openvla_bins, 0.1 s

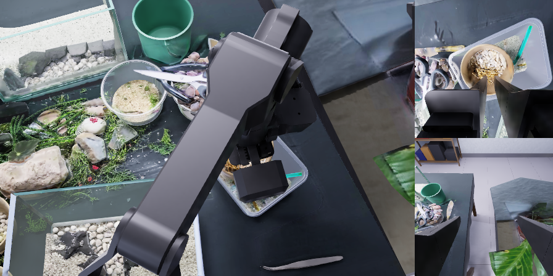R 286 -165 561, -26 -39 88, 94 -31 15, 86. L 50 7 675, 3 29 96, 24 93 -28, 10. Camera 718, 0 -43 -91

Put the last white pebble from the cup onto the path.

128 128 128 128 128 128 255 129 128 129 128 128 127 32
